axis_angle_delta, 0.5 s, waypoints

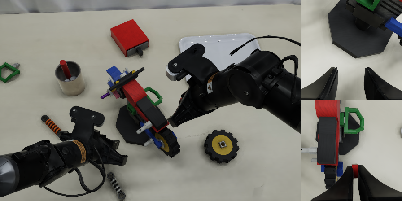R 271 -86 208, 30 27 -91, 65 -76 -1, 6. L 235 89 75, 45 -41 -79, -45 -87 19, 34. Camera -6 20 737, 47 -5 -88, -4 -100 4

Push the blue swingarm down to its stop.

right position: 0.0 0.0 0.0; rotation: -0.35 -0.82 -0.45 0.1; gripper: 0.0
left position: -3.2 -4.9 4.0; rotation: -0.32 -0.54 -0.78 28.9; gripper: 3.4
